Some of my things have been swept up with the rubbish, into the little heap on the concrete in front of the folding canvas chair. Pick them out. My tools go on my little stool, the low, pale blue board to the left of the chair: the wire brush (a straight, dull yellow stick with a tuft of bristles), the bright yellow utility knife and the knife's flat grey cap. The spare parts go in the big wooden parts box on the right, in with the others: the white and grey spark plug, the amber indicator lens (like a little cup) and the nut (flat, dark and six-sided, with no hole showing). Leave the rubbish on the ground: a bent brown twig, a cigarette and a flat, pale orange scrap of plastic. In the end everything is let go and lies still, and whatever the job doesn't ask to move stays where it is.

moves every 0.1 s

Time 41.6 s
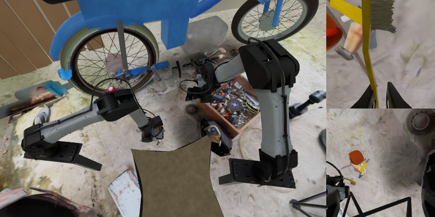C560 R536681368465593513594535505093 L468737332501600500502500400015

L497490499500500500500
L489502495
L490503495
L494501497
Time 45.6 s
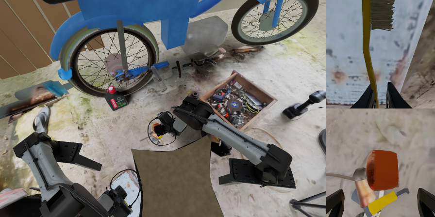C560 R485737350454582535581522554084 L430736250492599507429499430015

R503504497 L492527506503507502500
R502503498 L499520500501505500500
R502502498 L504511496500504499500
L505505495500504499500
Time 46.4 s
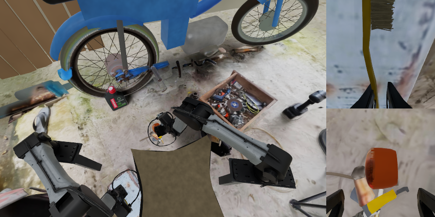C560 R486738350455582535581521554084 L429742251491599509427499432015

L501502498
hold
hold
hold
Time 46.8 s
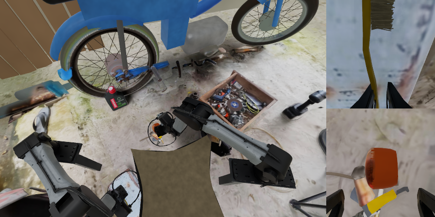C560 R486738350455582535581521554084 L429742251491599509425499434015

hold
hold
R499507501500500500495 L500500499500500500516
R498513502499500500495 L500500499500500500516
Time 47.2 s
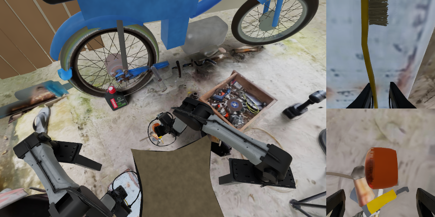C560 R486739350455582535581521554080 L428742250490599509424498434025

R495516504 L501500501501500499510
R492515507499500502500 L504500503
R488512510499500503500 L511490498500499497500
R486511512499501504500 L517480492499499495500
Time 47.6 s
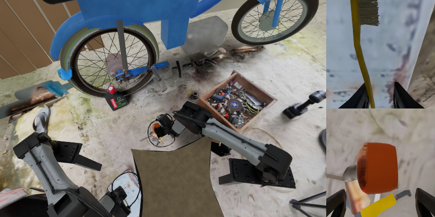C560 R485746350456583534582521553079 L428742250490599509424498435030

R487510512499501504500 L517471491498499495500
R487510511499500504500 L516462490498499496500
R489511509499500503500 L517458487496499496500
R490510508499500503500 L515457487496499497500
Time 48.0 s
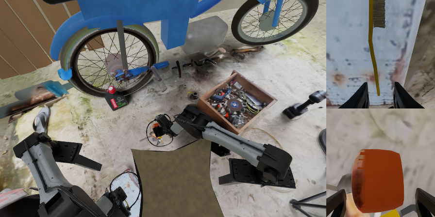C560 R482751353456583534582523553079 L431733249493599509424501435030

R490508507500500503500 L503475498499498500500
R490505507500500503500 L491492507501498503500
R489501507500500503500 L489499509501499503500
R489497508500499503500 L491499508501499503500
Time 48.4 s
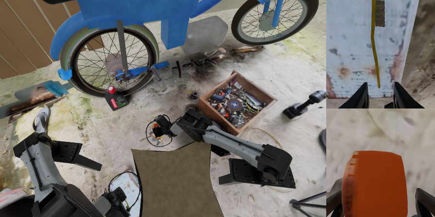C560 R481755354455583534582523552079 L431730248493599509424501435030

R489493508501499504500 L492499507501498502500
R490492507501499503500 L493499506
R493493505500499503495 L493499506
R493493505500499503495 L493499506501498503500
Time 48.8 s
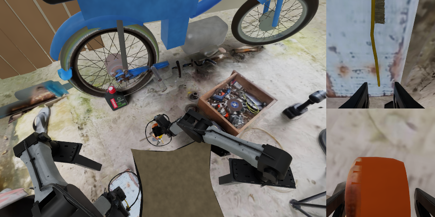C560 R480754355455582534582523552076 L430730249493599510424501435030

R493494504500499503492 L494499504
R494494504500499503492 L497499502
R494494505500499503492 L498499501
R494494505501500502492
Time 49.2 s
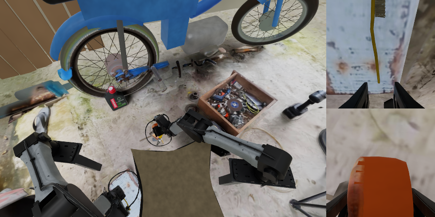C560 R479754354454582533581525553064 L429730250492599511424501435030

R495495505501500502492
R497497504501500501492
R499498503500500501492
R499499501500500500492
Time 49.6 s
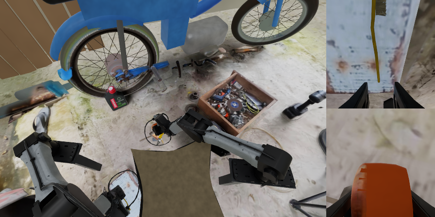C560 R478753355452581534581525553054 L429730250491599511425501434030

R500500500500500500492
R500500500500500500495
R501500500500500500495
R490481509502500502506
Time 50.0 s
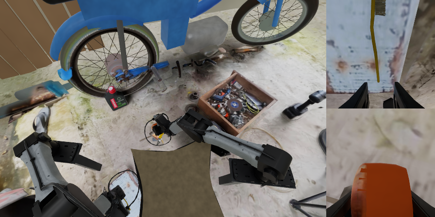C560 R478753355452581534581526553054 L429730250491599511425500434030

R480463517504500504500
R481457516504500504500
R481451517504500504500
R483448515504500504500
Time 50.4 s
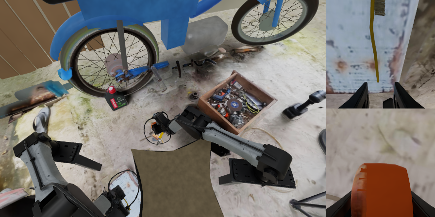C560 R477747356452581534581526553054 L429730250491599510425500434030

R488450511503500503500
R493448508502500503500
R495445506502500502500
R492436507503500503500
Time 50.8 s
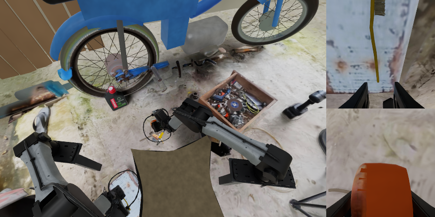C560 R478736355452581534581526553054 L429730250491599510425500434030

R489427511504500505500
R498459503502500502500
R510496493499500498500
R514512489497500496500
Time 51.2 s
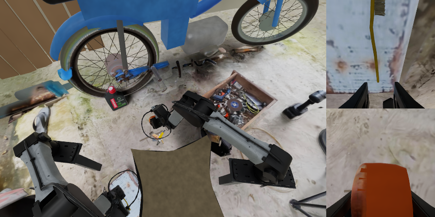C560 R476725356450579535580527554054 L429730250491599510425500434030

R514512489497500496500
R512510491498500497500
R512511491498500497500
R511510492498500497500
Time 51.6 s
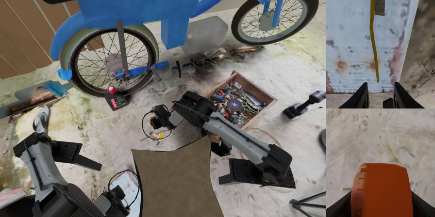C560 R477726356450580535580526554054 L429730250491599510425500434030

R511509492498500497500
R509508493498500497500
R506505496
R503503499
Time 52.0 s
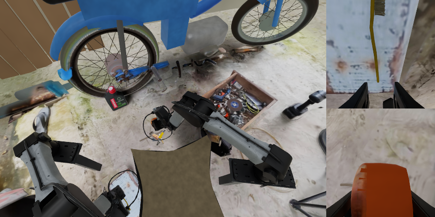C560 R479728354452581534581526553054 L429730250491599510425500434030

R502502499
R502502499
R502502499
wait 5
R509477515502506502500 L494500514500488498500
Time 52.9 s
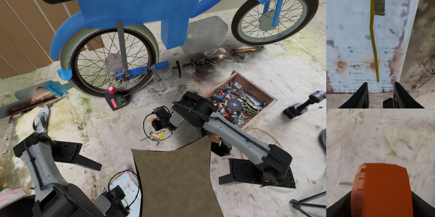C560 R480729353453582533581525553054 L429730251491599510425500433030

R518455529503512504500 L488500528500476497500
R536443541503520504500 L483499542500465497500
R537426558506526507500 L481499546501460498500
R543425563507529507500 L482500547501458497500
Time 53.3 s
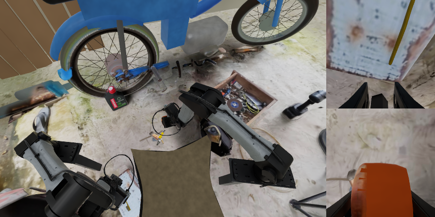C560 R498722358463585538590524536054 L426729263493600506453502412030

R553434557506531506500 L481501548501458498500
R562445551504531504500 L479503551502458499500
R567451549503532503500 L473504555502458501500
R568453551504532503500 L474504555502459500500
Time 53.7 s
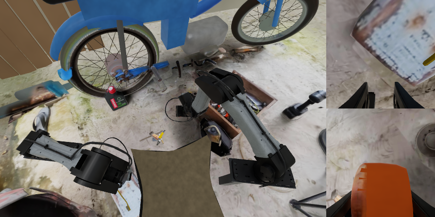C560 R523712369478586546597522505054 L425728279498600502499502400030

R569454552505532502500 L478503555502459500500
R571459552505532502500 L490500557502460497500
R573465551505533502500 L502497558502461495500
R576490540502533500500 L507496560502463495500
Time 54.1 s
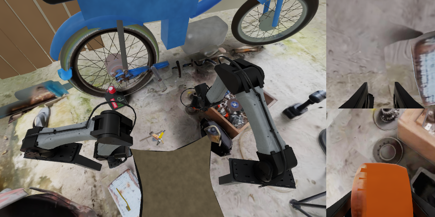C560 R549708378496588547594519471054 L424728298501600502547501412030

R578512532499533498500 L512496561502464494500
R575518537501532498500 L532494563503466492500
R577525532500532498500 L546494564503469491500
R572528533501529498500 L564492557504476490500
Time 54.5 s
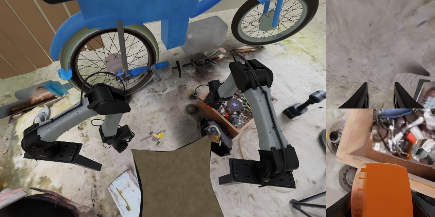C560 R575717385514591540580514441054 L432727318505600504577499436030

R565529540503527498500 L573491551504481490500
R545534539505518499500 L570497538503487493500
R528539533505511499500 L564504529501491496500
R515535524504506499500 L565504526501493496500
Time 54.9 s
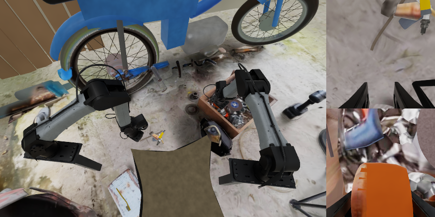C560 R591732393522590537568513428054 L455725332509599507586496449030

R508528520504504499500 L569505525502494495500
R505512525506503499500 L565513520502495496500
R508505525506503499500 L558522516501495498500
R511502516504503499500 L538539509500496500500
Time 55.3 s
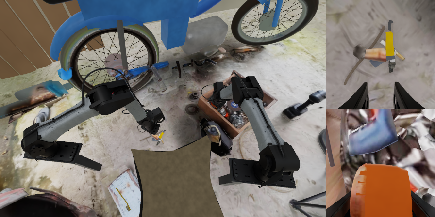C560 R589738400521589540568516429054 L479727342515598510588491454030

R511501508502503499500 L523551503
R511500504502504499500 L509550498500499501500
R510500504502504498500 L504543495501500501500
R510501503502504498500 L502527494
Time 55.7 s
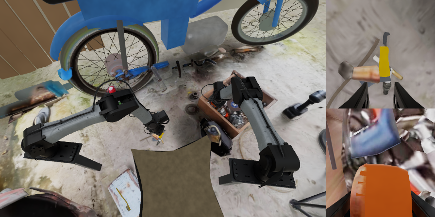C560 R589738400521589541568517429054 L484739344516598510590490457030

R511500503502503498500 L503515495
R510500502501503499500 L501510494
R508501501501503499500 L499510493
R507501500 L498511492
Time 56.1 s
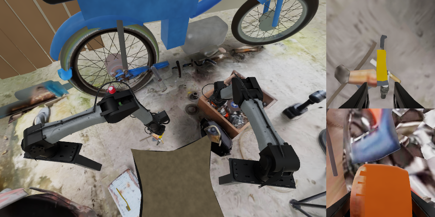C560 R591737402522588542567518428054 L485740344517598510589489456030

R505501498 L497510493
R502502497 L496508496
R502502497 L497503500
R502502497 L500500503
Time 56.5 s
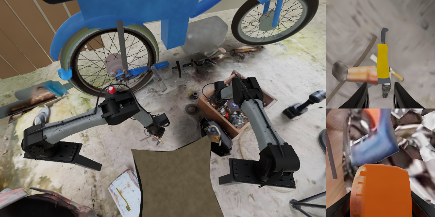C560 R591737402522588542566518427054 L484742342515598510589491455030

R502502497 L501499503
R502502497 L501499502
R502502497
R502502497
R502502497
R502502497
R501502497
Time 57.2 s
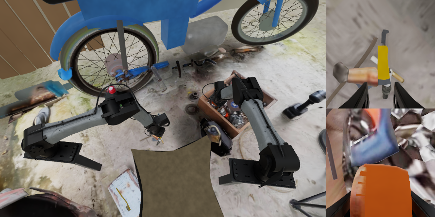C560 R591737402522588542566518427054 L484742342515598511589491455030

R501502497499500499516 L499507500500500501500
R501502497499500499516 L498514500
R499500499499500500509 L498520500500501503500
R497498501 L495523498499501504500
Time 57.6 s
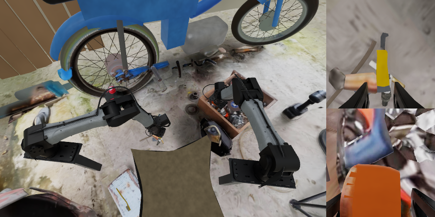C560 R593738401524588541566516427069 L485746343515598511589492455030

R495478511503499501500 L496522499500501504500
R493457520506499501500 L499520500501501503500
R493446517505499501500 L501518501
R492436520506499501500 L502516501
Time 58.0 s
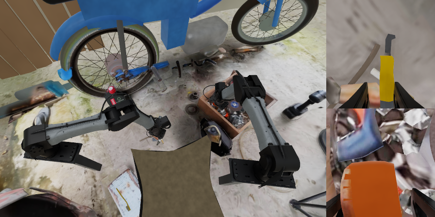C560 R593736396526589537565512425070 L485753344513598512589494456030

R491425528509498502500 L501514500
R489415535511498503500 L501513500
R487411543513497504500 L501509499
R485410546515497504500 L499508498
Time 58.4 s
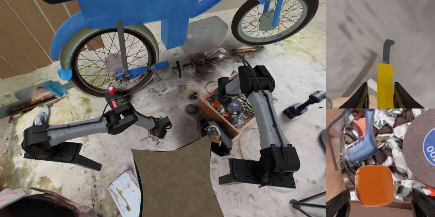C560 R595721396528589537565512425070 L486756344513598513589494456030

R485448528509497504500 L500503499
R485485508502497504500 L502499500500502500500
R484497502500496504500 L501499499500502500495
R484496505501496504500 L500500499500502500495
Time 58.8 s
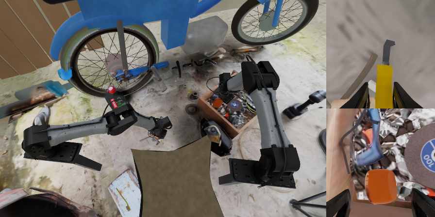C560 R595716397528588538564512425070 L486756345512598513589494456028

R484494507502496505500 L500500498500502500492
R484492509503496505500 L500500498499502500492
R484492510503496505500 L500500498499502500492
R484491511503496505500 L501500497499502500492
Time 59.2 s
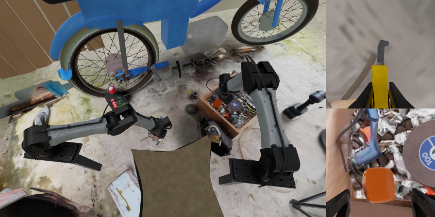C560 R595717396528588538565512425070 L486756345512598514589495455019

R484491511503496504500 L500500497499501500492
R488491511503497503500 L501500497499501500495
R491490510503498502500 L500500497499501500495
R492490510503498502500 L513484504501501497506
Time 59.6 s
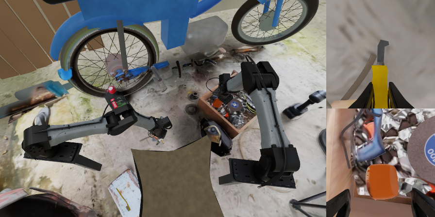C560 R593717396524589538565514426070 L486756345512598514589495455018

R495490509503499501500 L525468510502501495500
R498490509 L524462510502500495500
R500491508 L525458512502500494500
R500491507 L524456512502500495500
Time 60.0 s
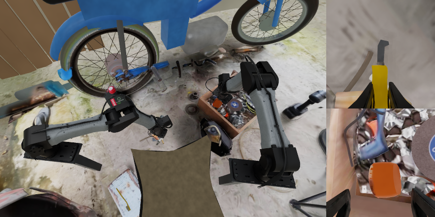C560 R592717397523589539566515426070 L487751345514598513589494454018

R500491507 L519458509502500496500
R500492507 L515457507502499496500
R501494505 L512455506502499497500
R501497502 L516446508502499496500
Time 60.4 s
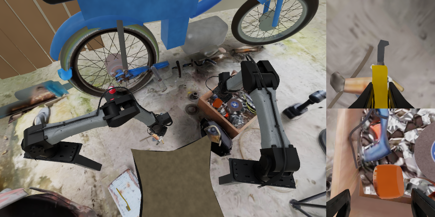C560 R592715398523589540566516427070 L487742345513598513589494454018

L521438510503499494500
L509466504502499497500
L494497497500499501500
L488511494498499503500
